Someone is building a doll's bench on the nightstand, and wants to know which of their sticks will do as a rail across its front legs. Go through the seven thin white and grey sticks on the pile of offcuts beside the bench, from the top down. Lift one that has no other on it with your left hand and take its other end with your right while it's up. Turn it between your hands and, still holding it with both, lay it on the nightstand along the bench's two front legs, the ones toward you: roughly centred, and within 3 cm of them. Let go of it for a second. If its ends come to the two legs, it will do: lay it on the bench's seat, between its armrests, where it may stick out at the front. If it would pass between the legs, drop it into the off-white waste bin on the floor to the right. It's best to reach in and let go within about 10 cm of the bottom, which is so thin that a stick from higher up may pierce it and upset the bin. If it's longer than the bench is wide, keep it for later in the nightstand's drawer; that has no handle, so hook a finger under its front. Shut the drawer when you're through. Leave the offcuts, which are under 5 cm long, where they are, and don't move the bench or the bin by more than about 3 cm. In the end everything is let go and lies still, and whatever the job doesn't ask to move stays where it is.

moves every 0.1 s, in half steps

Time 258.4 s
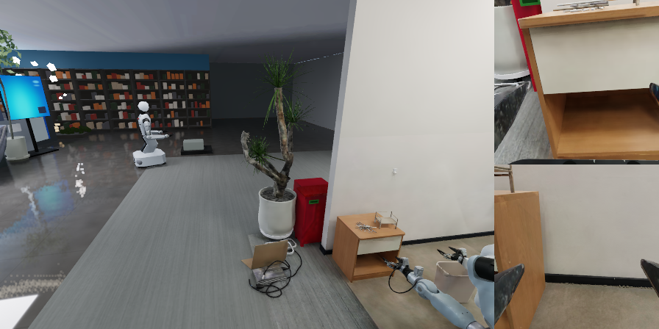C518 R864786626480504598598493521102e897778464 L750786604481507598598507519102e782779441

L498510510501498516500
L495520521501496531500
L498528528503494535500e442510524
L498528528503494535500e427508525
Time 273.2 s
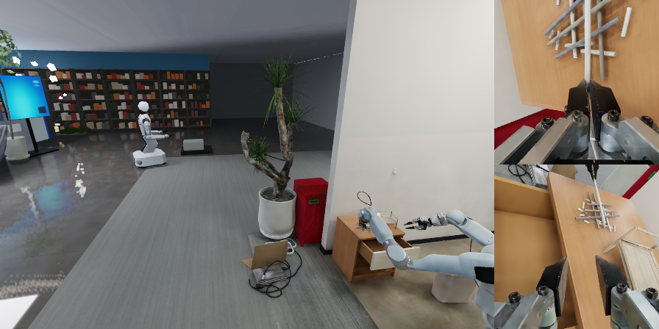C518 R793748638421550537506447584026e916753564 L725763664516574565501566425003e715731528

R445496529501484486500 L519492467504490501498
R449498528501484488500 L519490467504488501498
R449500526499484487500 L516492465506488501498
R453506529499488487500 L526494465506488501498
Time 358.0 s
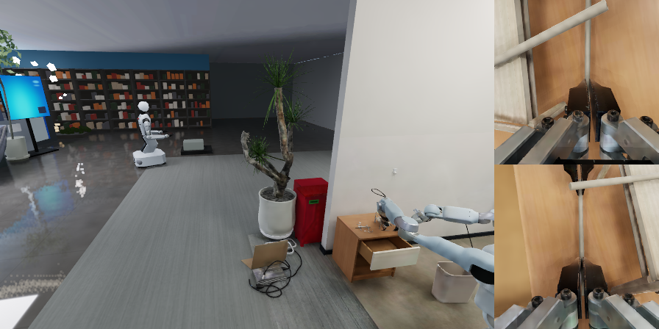C518 R795774663437573526505471595003e909704585 L775774664526592529496532405003e736700554

R503506497 L498506500
R501506496 L498506500
R502496498 L498498500
R502488500 L498488500
R501488506500496500498 L497490503500496502498
R501490515500494500498 L496490509500492500498
R501492515 L495492511502494500498
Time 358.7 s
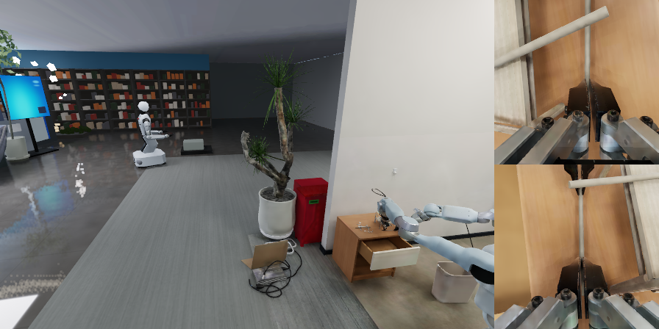C518 R795774664436574523502472596003e908703586 L776774664525592529498530405003e736700555

R498496510 L494496507
R498500508 L496500507
R499504506 L495504505
R499506504 L495506503
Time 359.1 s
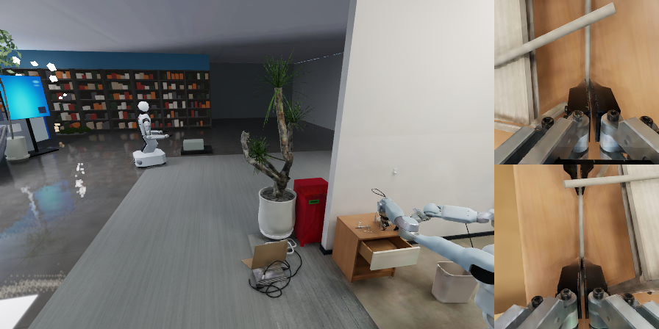C518 R795774664436573523502472596003e908703586 L776774665525592530498531405003e737700555

R501504504 L497504503
L498504502e502494500
L498504502
L496504499
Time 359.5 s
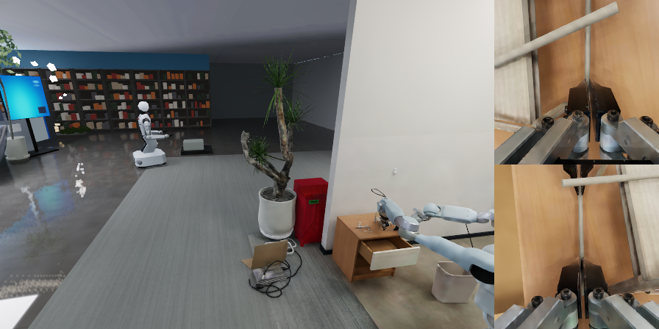C518 R795774665436573524503471596003e908703586 L776774665525592530499531405003e737699555

L496504499
L496504499
L496504499
L496504499
R500500500500500500515 L496500499500500502515
R500496500500500500515 L496498499500500502515
R500492500500500500511 L496494499500500500511
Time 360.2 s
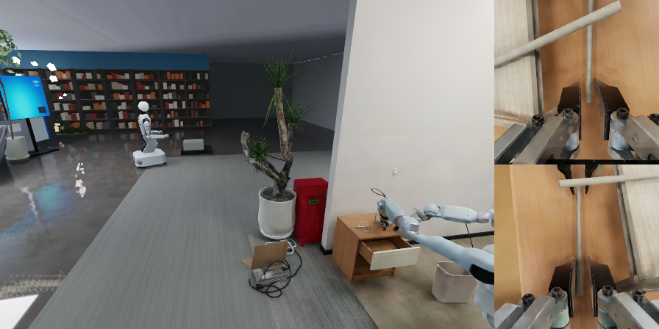C518 R795774665436573524503471596014e908703586 L775774665525592530499532405014e736699555

R498492498 L498494498
R498494498 L498496498
R498494498
R498494500
R498494500
R500494500
R500494500
R500494502
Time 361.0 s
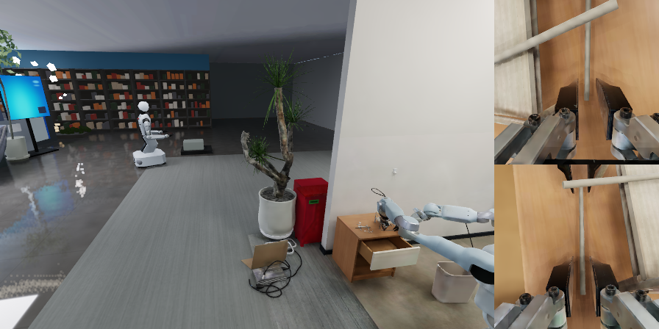C518 R795773665436573523502472596016e908703586 L775773665525592530499531405016e736698554

R500494502
R500496502
R500496502
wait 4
R498506500 L491460486
R498514500 L482422469
R498512498 L444434484506496501500
R500510498 L416474498512494503500
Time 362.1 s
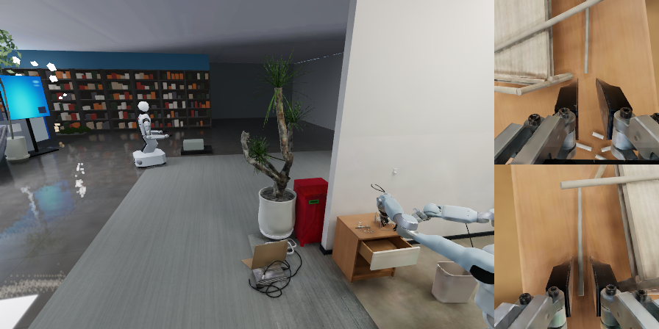C518 R795774665436573524503471596016e908703586 L767762662524591533500534406016e729694550

R500510498500500500484 L395508504512492503500
R500510498500500500484 L394514508510494502500
R501508496500500500492 L429516507506496501500
R500506498 L456514507
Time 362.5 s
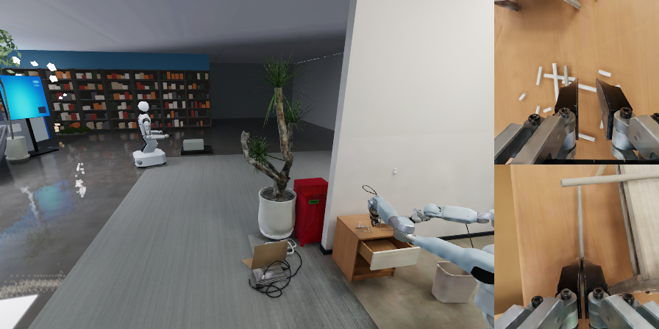C518 R795774665436573524503471596003e909703585 L750764663522589539503540408016e722695544

R504494472 L472510506502498500500
R507482448 L468510507
R505468442498504500498 L466510505502498500500
R499454449497512503498 L466510505502496502500
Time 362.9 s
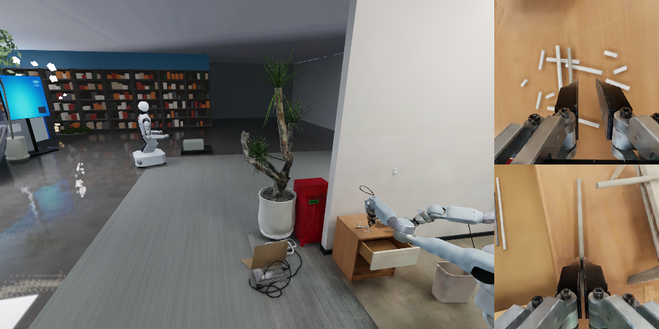C518 R797771657437574526507472596003e915702583 L744764665522589541504541409016e722696544

R495446458497522505498 L470508506502498502500
R496446464495530505498 L472508506504498501500
R491448465492532507498 L472510506
R495454466492532507498e510444494 L472510504
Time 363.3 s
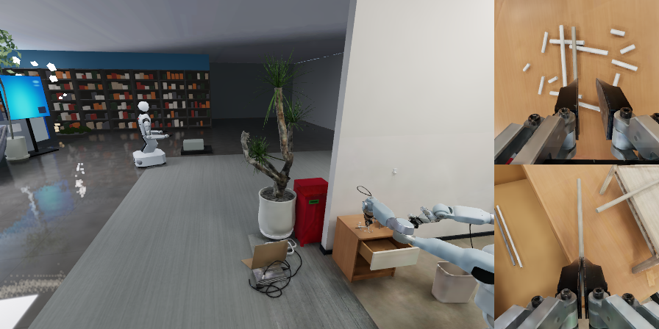C518 R797762650441573535530479593003e920701581 L739765666521588543505543410016e721696543

R499464475495534505498e501420496 L474508505502498500500
R506470489498534502498 L476508505
R504482491496534501498 L476510505
R499488494493534503498e480474506 L476508507502498502500
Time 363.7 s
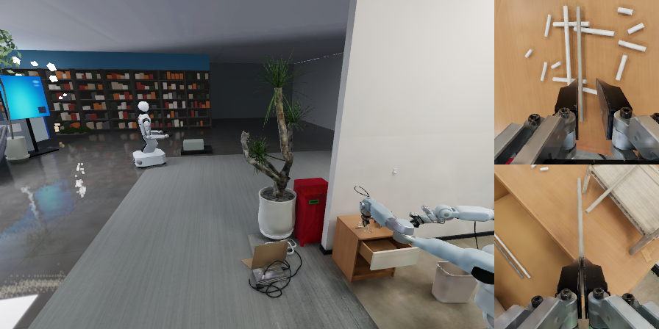C518 R798758648451573547555485582003e919691581 L734765667520587545506544411016e721697544

R496488501493532505498 L481508504
R494490509495534505498 L483508502
R488490516495536505498e456476513 L479510504500498500500
R484494517493534505498e446466515 L483510504
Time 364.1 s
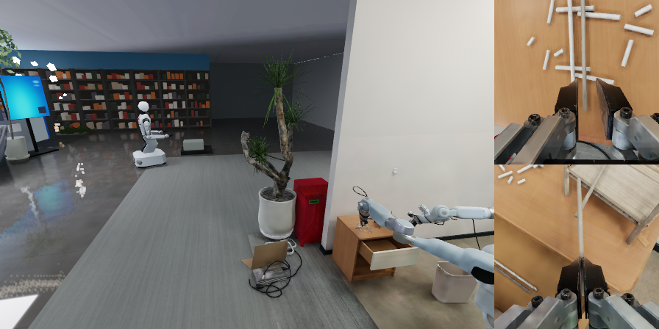C518 R796757649461575553575492566003e912688584 L730766668520587546506545411016e722698544

R489492530495536503498 L485508503502498500500
R488494536493538503498 L485506503e498512500
R480496535493536505498 L485508501
R479494538495536505498e432492512 L489508502
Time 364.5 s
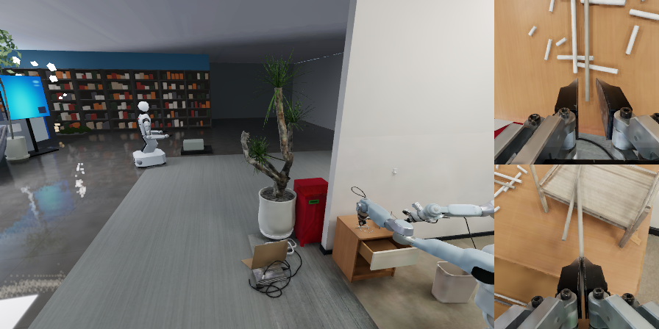C518 R793756655474577558590498544003e899686587 L728766669519586547507546412016e722699544

R483500541495532505498e434494510 L491508502
R484500546495528503498 L491508502
R493504541498518502498 L491508502500498500500
R495510534500508502498 L491506502
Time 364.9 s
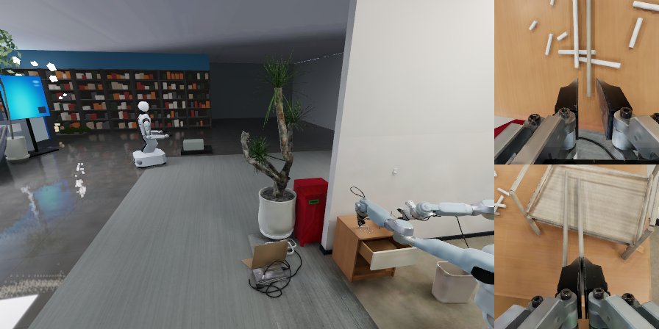C518 R790757662481578559595501530003e889686588 L726766669519586547507546412016e722699545

R498510526 L491506502
R500510518 L491506502
R500504508 L498508500
R501502504 L500508498
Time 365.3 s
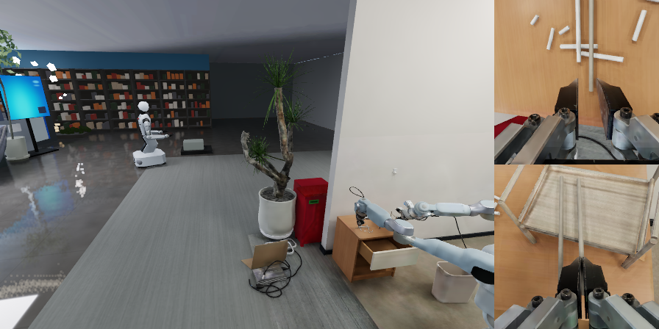C518 R789759665481578559596501529003e887687588 L725766670519586547507547412016e723699545

L500506498
L498506500
L498506500
L500504498
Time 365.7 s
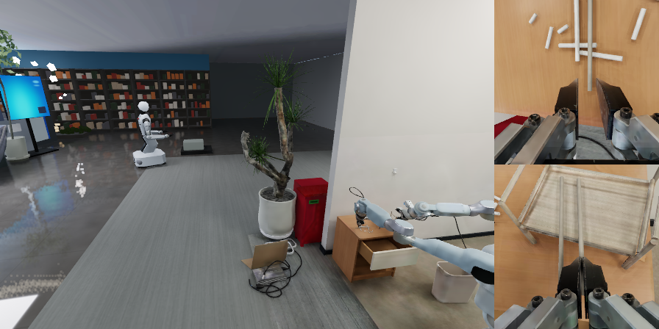C518 R789759665481578559596501529003e887687588 L724767670519586547508547412016e723699545

hold
hold
hold
hold
R502498500500500500517 L498518508502498500495
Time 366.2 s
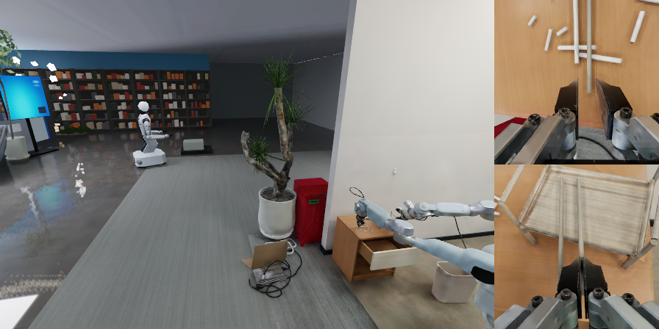C518 R789759665481578559596501529004e887687588 L725767670519586547508547412015e723700545

R502498500500500500517 L499536514502498500495
R500500500500500500513 L501538513
L502528511
R501474484502496498500 L498514508
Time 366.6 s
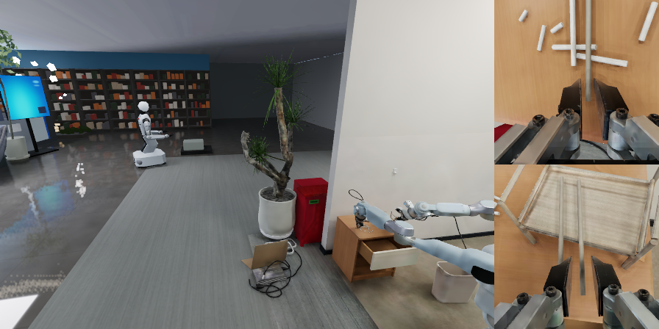C518 R790759665482578560596500529018e888687588 L725773672519586548508547412012e726703548

R503448468503490497500 L499506504
R497442467502488498500 L502502502
R488464469508478500500
R483486468511468496500
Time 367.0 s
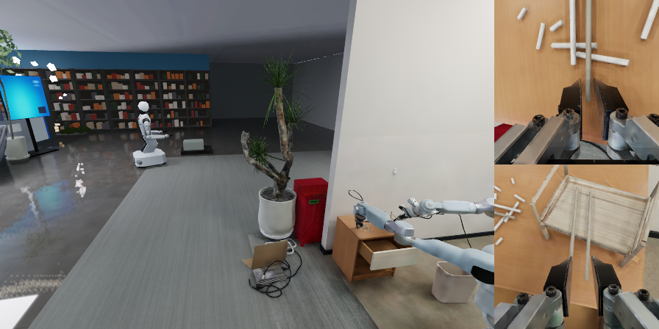C518 R789750659475576561591497541018e893682587 L725774672519586548508547412012e726703548

R481500463511464494500 L502502500500502502489
R479502467511464494500 L502502500500502502489
R482506469511466494500 L502500502500500500495
R482504471511466494500e519470490
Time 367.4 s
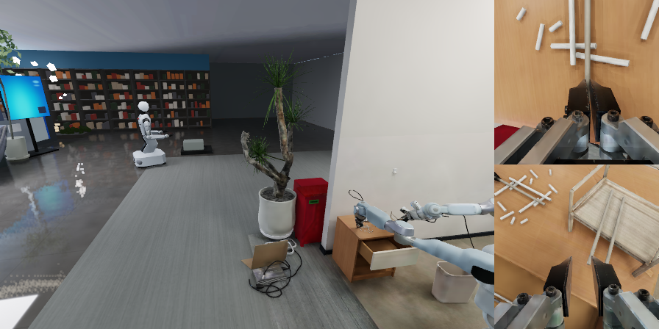C518 R785750653463571559577489562018e899681586 L725774672518586548508547412003e726703548

R482504471510464494500e515462487 L500476500
R487502477512464492500 L502452500
R488506481512466492500 L506448481508496502498
R484508480511466494500 L511462459514490501498
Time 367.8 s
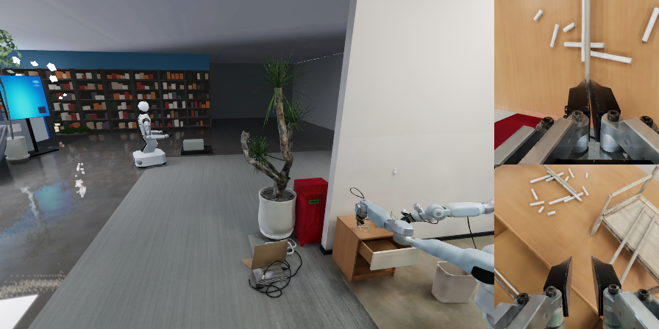C518 R781751649451568554558479579018e901676584 L723767670516585551512550414003e720700542

R483506484511466494500e503466488 L525480440514494503498
R485506486511466494500e496460489 L545480444514498503498
R485504493514466493500 L548478449514496503498
R486504499513466495500 L541480452514494503498
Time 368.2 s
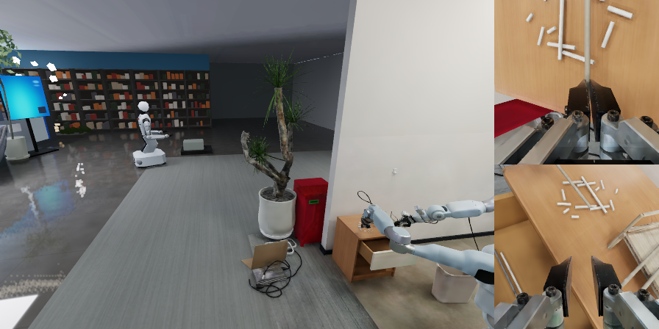C518 R777752646440566546534469589018e901672582 L728764659510580560516558420003e706700525

R484506501511466494500 L547480455514494503498e467516444
R485506503511466494500 L544484458512494503498e474520451
R482504506513466495500 L549492464510496500498
R484506509513468495500 L547494471510496502498
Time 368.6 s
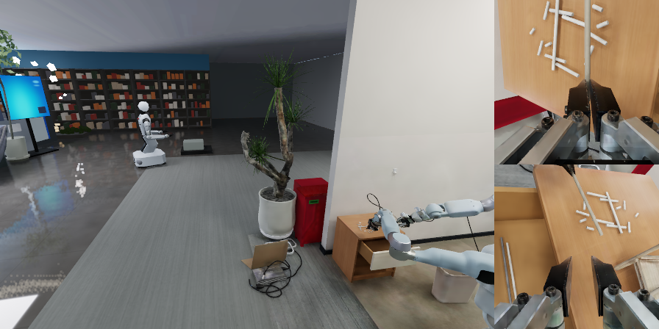C518 R773753646432565535509460591018e899671583 L735762652504574567520565427003e701703516

R484506509511468494500 L542496476510496502498
R484508509511468494500 L539496480508496502498
R492506510507482497500 L521498486
R494506509504486499500 L521498490504498501498
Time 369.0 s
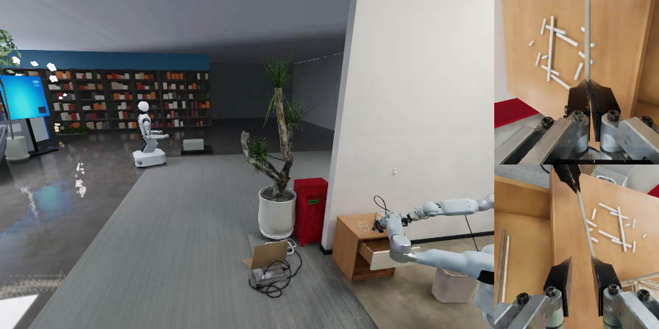C518 R770754647428565526490454588018e895671583 L741762648501571570521568430003e700704514

R491504504507482497500 L516496493506496501498
R491504504505484497500 L521498490
R491504504505486497500e492520507 L516498493504498501498
R493504505505486497500e494522507 L511496494
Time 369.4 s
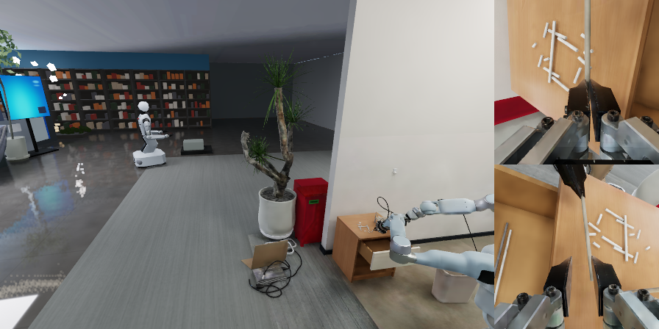C518 R769755648428566520479451584018e893673584 L744761647499569572522570433003e700705513

R491500502502488500500 L513500495502500500498
R493498505504492501500 L511496496504498501498
R492502500504492501500 L510498494
R494504499502494500500 L510498494502500498498
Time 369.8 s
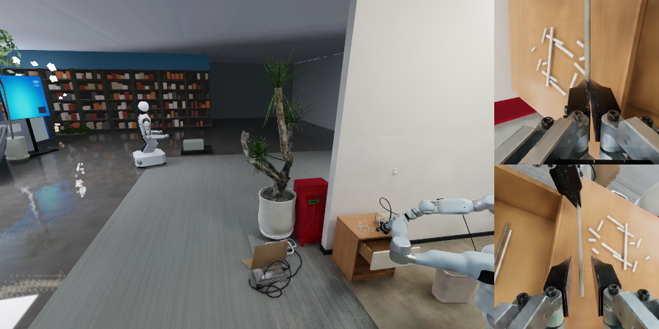C518 R768755648426565517474448581018e891675585 L747761645499568573523572434003e700706513

R498504500
hold
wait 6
R498516508
R495532515498498498500
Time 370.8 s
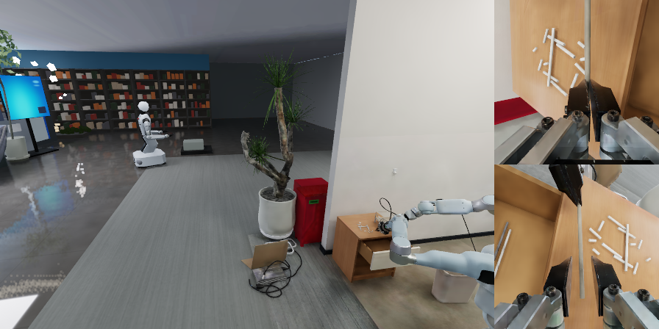C518 R767757649426565516472449581018e890677586 L747761645499568574523572434003e699706512

R496536518
R498526518
R501514513e505524505
R501506506e509520504
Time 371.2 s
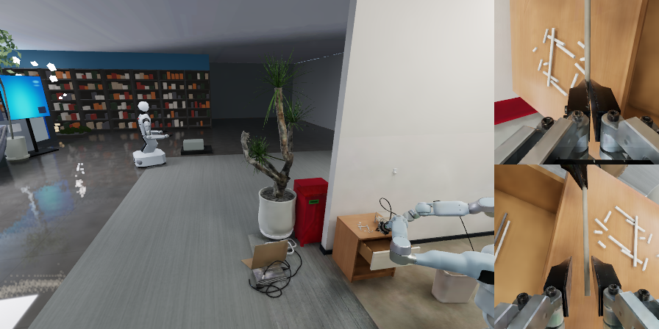C518 R766763651427566516471449581018e888681587 L747761645499568574523572434003e699706512

R499498504500502502481
R501496504500502502481
R502498502500502502490
hold
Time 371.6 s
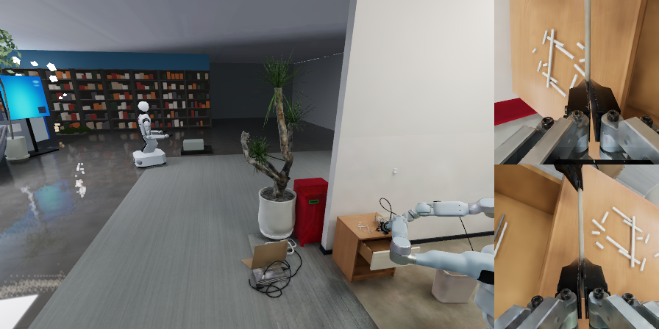C518 R766762652426566516472449581003e889682587 L747761645499568574523572434003e700706513

hold
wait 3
R512502501498504502498 L509502504497502503498
R524506501493508505498 L521502509492506507498
R536508502490510506498 L530502513490512508498
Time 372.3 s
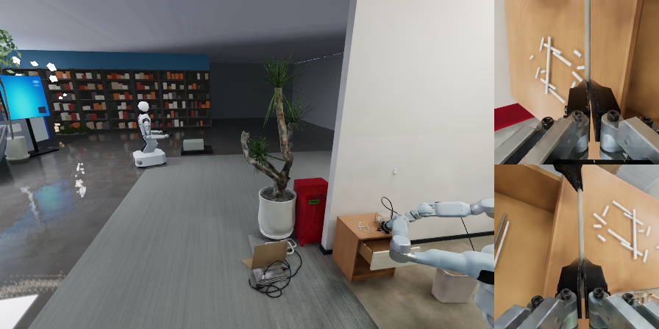C518 R770763652426565517477451584003e893683587 L750762646500570571519570431003e701704516

R539508500488512508498 L534502514488514508498
R553512499483518511498 L548504517485518511498
R563516501481522512498 L559506521481522514498
R567518500481524514498e579536486 L562508524479522514498
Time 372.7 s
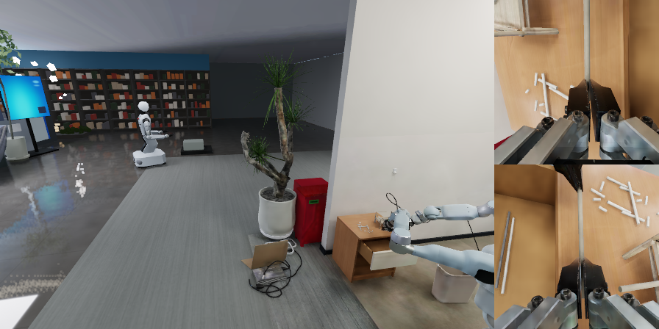C518 R782766652423561520492461592003e904686585 L762763649504578562503562421003e707700527

R566516500481524514498e578538482 L562506526481522514498
R537508498488514510498 L535504516490512508498
R527510516492508507498 L524506530492508507498
R532516530490510506498 L531514544490510508498
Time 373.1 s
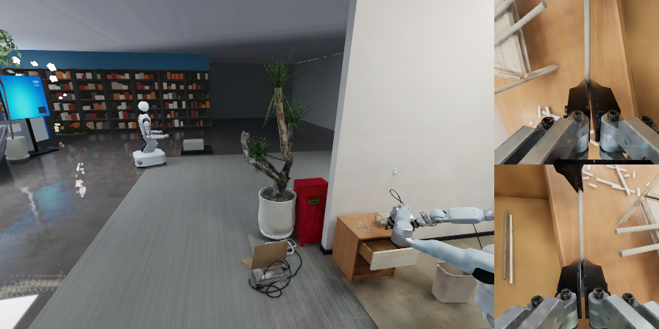C518 R791769654422558523505470595003e913691584 L771765654505584554490554416003e716696538

R530514529493510505498 L528510539492508507498
R513510534 L510508539
R505510542 L502508546
R507512542 L503512544
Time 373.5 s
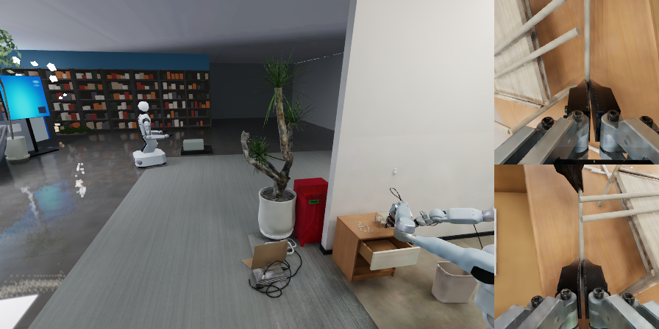C518 R795772662422557524509472596003e912694584 L775767662505586551487552415003e724696546

R503516525 L500518529
R501520515e491524504 L496522518
R499514506500498490498e487508505 L494524507500500490498
R498506500500498482498 L493522503500500482498
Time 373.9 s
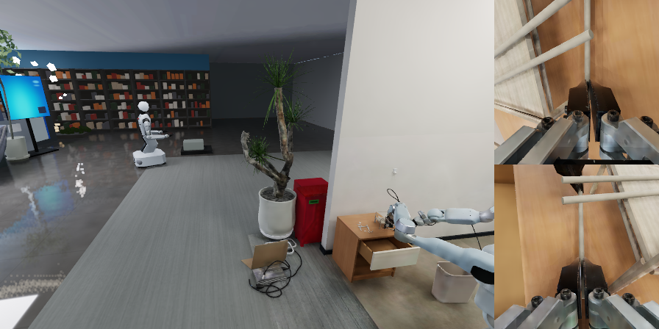C518 R795774664424561524507472596003e910696585 L775771665509585552489552416003e725699547

R498502500499500485498 L494514501499498485498
R500502500501500488498 L496512501501498488498
R500502498499498484498 L498514502499500485498
R498502498499498484498 L494516499499500485498
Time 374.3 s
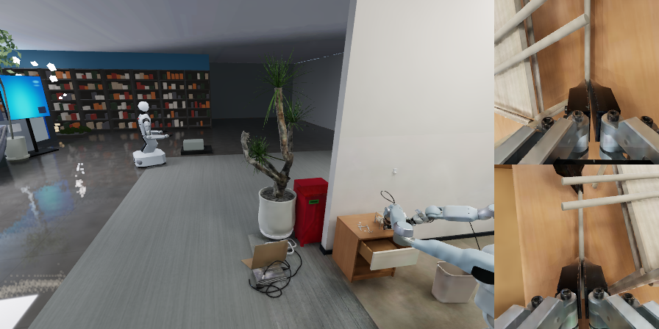C518 R795774665431568524505472596003e906692586 L775773665518584552495553415003e723703545

R500502498501498486498 L494514499499498487498
R500502498501498486498 L496514499499498487498
R500502498500498492498 L496510501500500492498
L496506501
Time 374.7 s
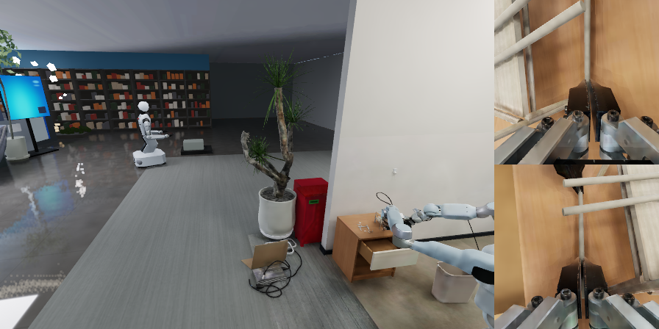C518 R795774665436573523502471596003e903690586 L775774665524582551499553415003e721705544

L496504499
L496504499
L496504499
L496504499
L496504499
L496504499
R500500498 L496502499500498500515
R500498498 L496498499500498500515
R498498498500500498515 L496496499500500502511
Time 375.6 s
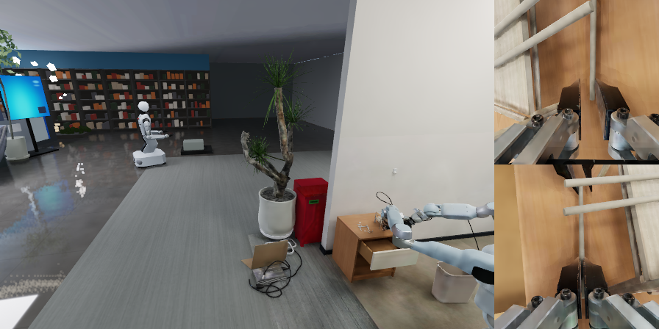C518 R795774664436573523502471596004e903689586 L775773666524582552499554416014e721705544

R498498500500500500515 L497498495
R498494502500500500511 L497500495
R500494502
R500494502
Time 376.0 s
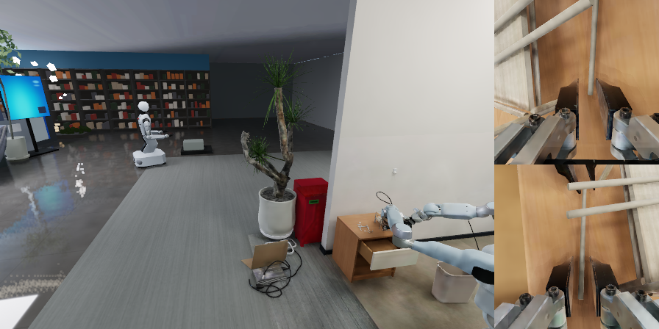C518 R795774664436574522501472596016e903689586 L774773666523582552499554416015e721705544

R499494504
R499496504
R499496504
R499496506
R499496504
R499496504
R499496504
R500496502
hold
R500504500 L493466484
